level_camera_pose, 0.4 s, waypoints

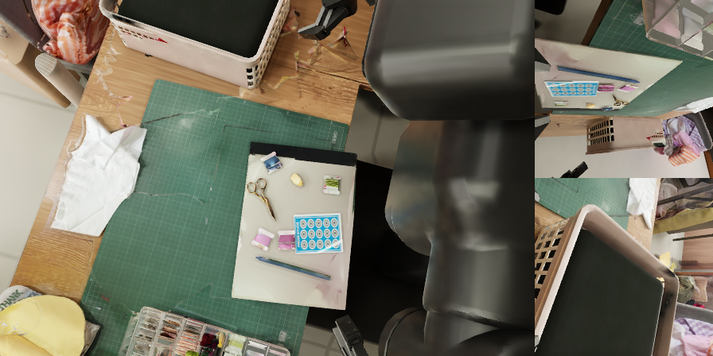R 53 800 532, -82 57 -3, -3 1 100, 107. L 140 885 -74, -37 34 87, -1 -93 36, 41. Camera 972, 0 97 23, 100 0 0
R513700383418557497497501600107 L535721231463534587499407536041

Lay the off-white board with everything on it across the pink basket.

L540731227458516589499401517040
